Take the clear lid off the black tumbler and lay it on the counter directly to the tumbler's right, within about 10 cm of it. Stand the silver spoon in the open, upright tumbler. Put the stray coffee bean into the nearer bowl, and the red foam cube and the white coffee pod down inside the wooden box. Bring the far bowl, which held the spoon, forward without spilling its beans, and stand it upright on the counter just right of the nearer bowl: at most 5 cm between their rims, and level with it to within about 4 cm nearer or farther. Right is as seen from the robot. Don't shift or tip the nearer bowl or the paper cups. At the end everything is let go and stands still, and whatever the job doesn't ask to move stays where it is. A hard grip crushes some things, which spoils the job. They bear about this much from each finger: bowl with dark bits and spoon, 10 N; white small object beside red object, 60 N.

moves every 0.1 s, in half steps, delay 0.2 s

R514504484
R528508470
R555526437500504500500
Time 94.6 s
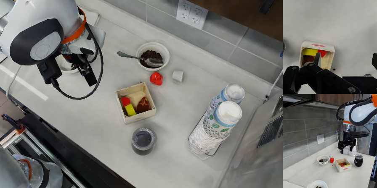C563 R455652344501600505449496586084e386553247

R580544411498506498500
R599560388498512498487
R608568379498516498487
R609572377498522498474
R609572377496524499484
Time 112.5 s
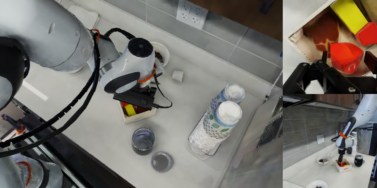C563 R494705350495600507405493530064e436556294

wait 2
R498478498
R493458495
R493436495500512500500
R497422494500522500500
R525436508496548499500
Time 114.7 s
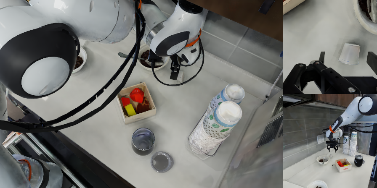C563 R533694374499600504523496597071e449570309

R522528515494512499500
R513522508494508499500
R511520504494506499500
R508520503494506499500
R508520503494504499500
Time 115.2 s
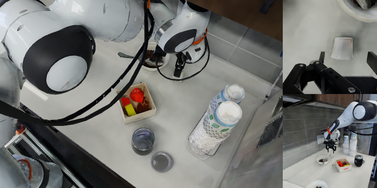C563 R538697378499600503534498594071e454577314

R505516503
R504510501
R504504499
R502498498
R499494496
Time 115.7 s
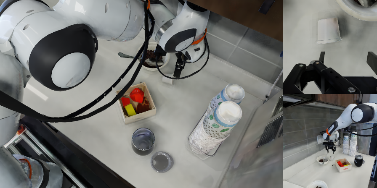C563 R539700379500600500536500593071e454579316

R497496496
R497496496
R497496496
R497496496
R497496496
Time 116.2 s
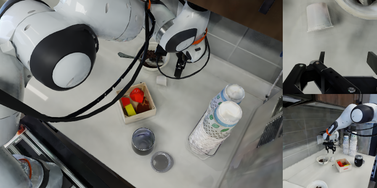C563 R540700379500600500536500593071e455579315

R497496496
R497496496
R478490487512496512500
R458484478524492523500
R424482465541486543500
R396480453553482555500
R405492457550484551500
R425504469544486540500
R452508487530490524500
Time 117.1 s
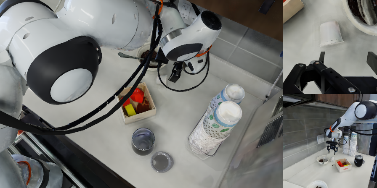C563 R530699374478596516532492594071e457576309

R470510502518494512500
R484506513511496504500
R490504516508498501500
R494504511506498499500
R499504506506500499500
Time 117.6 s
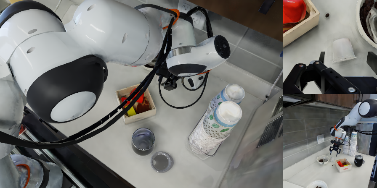C563 R523699370464589527530484594071e460574302

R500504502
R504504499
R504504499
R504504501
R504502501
